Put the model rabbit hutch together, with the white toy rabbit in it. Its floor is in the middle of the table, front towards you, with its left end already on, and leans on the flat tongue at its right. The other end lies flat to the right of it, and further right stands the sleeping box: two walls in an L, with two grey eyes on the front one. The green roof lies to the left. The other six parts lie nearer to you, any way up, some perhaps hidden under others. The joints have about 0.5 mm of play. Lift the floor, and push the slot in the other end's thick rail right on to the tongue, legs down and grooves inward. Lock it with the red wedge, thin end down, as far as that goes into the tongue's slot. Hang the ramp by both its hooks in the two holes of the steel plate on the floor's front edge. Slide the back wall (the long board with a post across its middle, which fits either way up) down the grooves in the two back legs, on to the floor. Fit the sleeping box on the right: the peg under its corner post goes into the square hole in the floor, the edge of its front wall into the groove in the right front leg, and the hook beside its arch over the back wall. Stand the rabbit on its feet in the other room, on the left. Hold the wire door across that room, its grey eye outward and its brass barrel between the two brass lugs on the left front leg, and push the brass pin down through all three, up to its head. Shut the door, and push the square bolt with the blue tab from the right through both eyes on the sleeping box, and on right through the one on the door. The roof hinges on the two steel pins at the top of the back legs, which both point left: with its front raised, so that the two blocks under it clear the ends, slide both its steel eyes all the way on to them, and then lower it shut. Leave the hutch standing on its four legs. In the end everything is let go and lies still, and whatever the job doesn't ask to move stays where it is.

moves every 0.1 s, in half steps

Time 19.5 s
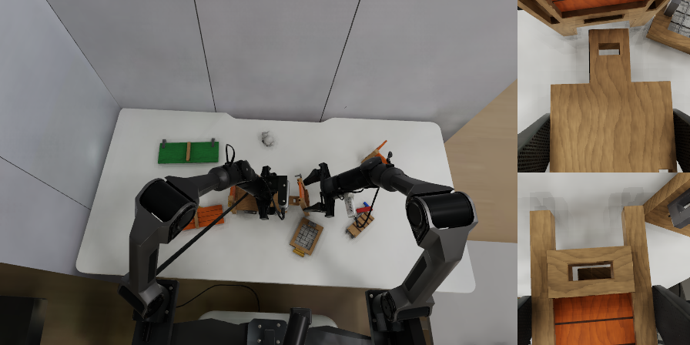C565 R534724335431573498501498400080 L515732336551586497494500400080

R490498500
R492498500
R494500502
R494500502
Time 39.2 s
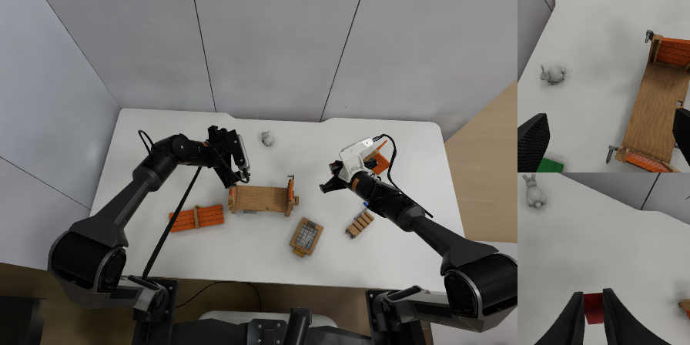C565 R553702352473567569587488547013 L488685349558576530530514406091

R440496497518448493490
R442508495514448493490
R448514492512450497490
R453518490510450498490
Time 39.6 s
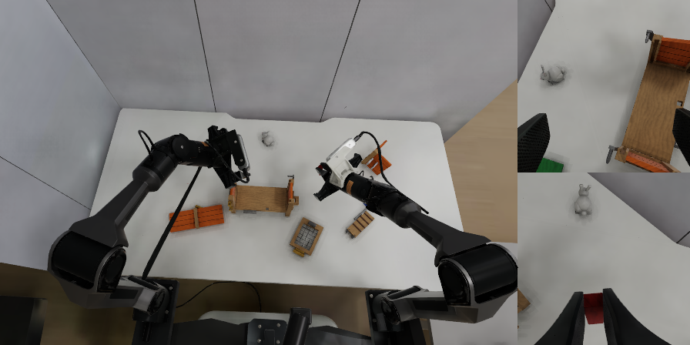C565 R543704350455564563570482569013 L488685349558576530530514406091

R455520486510448500490
R457522480510448502490
R461518476510448504490
R463514474510448508490
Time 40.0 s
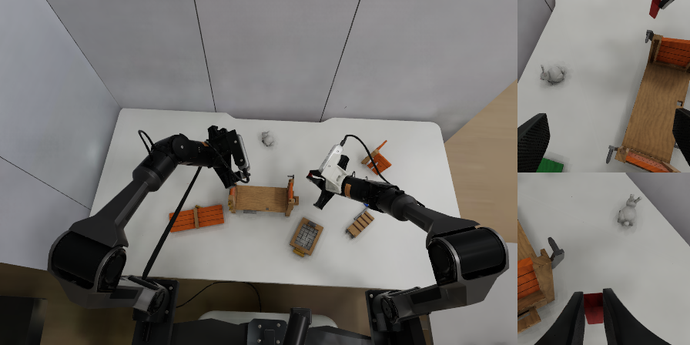C565 R537709346439562549549480585013 L488685349558576530530514406091

R466512468508450510490
R468510463509450512490
R472504461509454516490
R478500463509458516490
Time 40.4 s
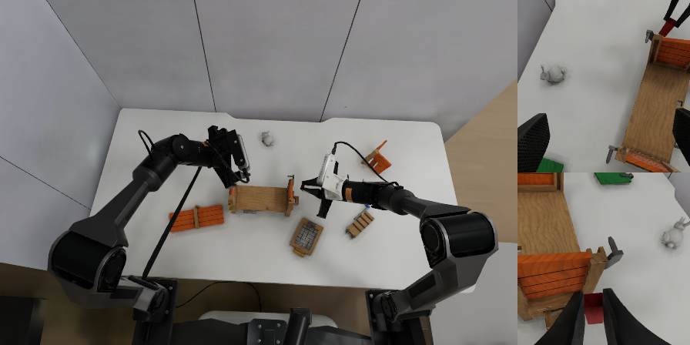C565 R532713339424556532526481595013 L488685349558576530530514406091

R484496469509466514490
R489498479507474512490
R491500486506482510490
R494502490504486508490
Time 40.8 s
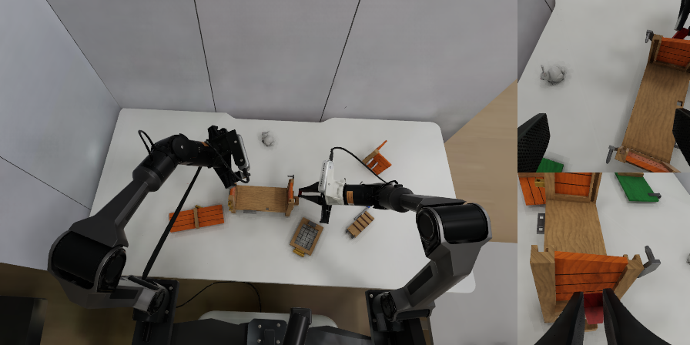C565 R530714334417551522514480597013 L488685349558576530530514406091

R496502492504488508490
R496502492504488508490
R496502492504488508490
R496500496504490506490
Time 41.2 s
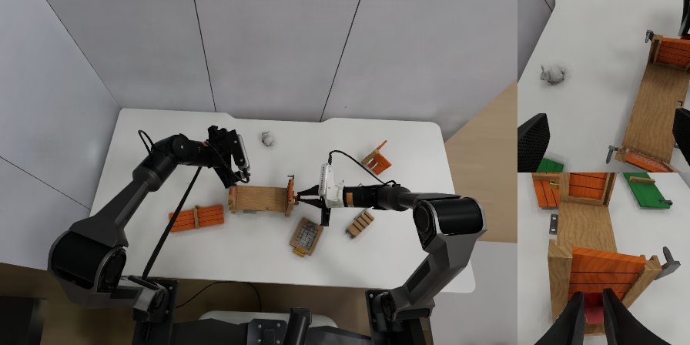C565 R529716332414548517509480598013 L488685349558576530530514406091

R498496500504494504490
R500494504
R500492506
R500492506
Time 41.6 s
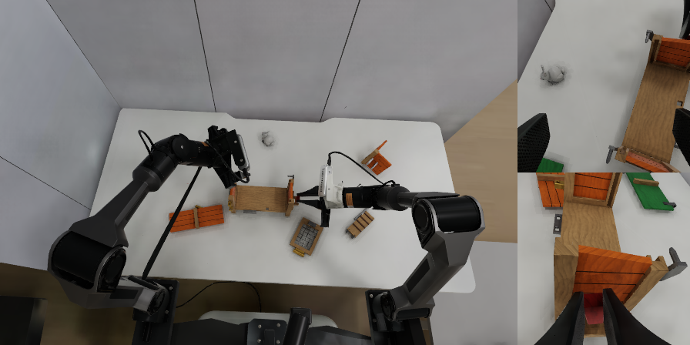C565 R529717332414548516507480598013 L488685349558576530530514406091

R500492506
R500492506
R500492504
R500496502
hold
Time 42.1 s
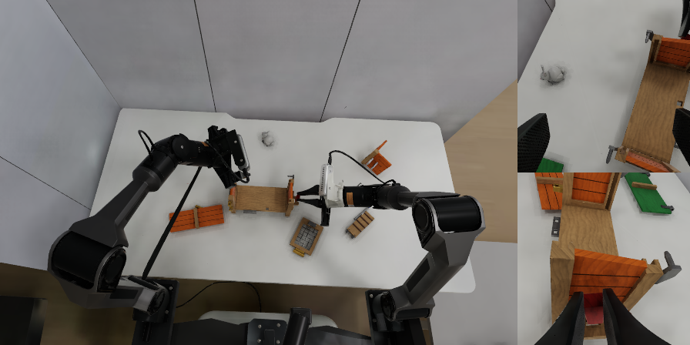C565 R529716332413547517507479597013 L488685349558576530530514406091

hold
hold
R498500504502500504490
R496502508502500506490
R496506506
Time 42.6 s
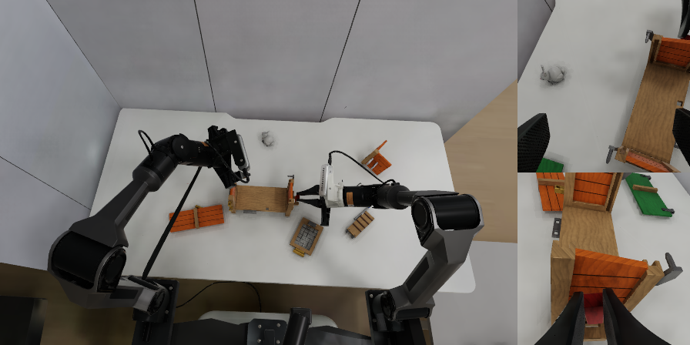C565 R528716332412545516506478597013 L488685349558576530530514406091

R498510504
R500510504
R500512504
R500510502
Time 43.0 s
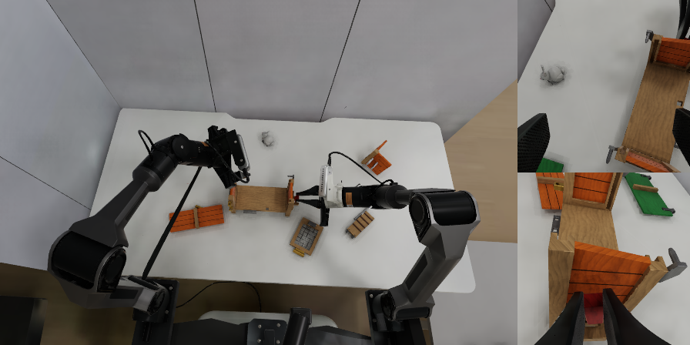C565 R528718332412545516506478597013 L488685349558576530530514406091

R500508502
R500506502
R500506502
R500502500
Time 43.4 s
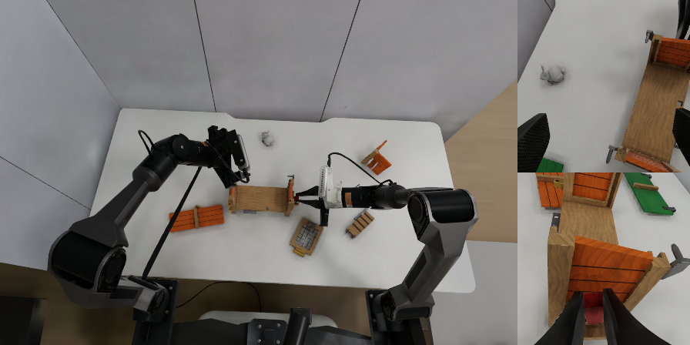C565 R528719333412545516506477597013 L488685349558576530530514406091

R498500498
R498500496
R498500494
R498502492
